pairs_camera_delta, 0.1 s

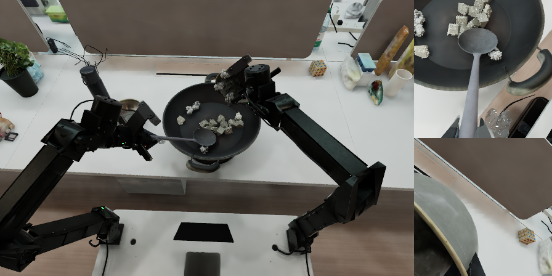R 147 -194 791, 5 -56 83, 78 -50 -38, 5. L -150 3 708, 58 4 81, 59 66 -46, 15. Camera 855, -2 -56 -83

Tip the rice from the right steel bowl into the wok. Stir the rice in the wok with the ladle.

R: position x=-3 y=-1 z=+1 rotation rx=-0.2 ry=-0.7 rz=-0.4 grip=-5 | L: position x=+36 y=+4 z=+9 rotation rx=+1.9 ry=+8.8 rz=+0.6 grip=-15
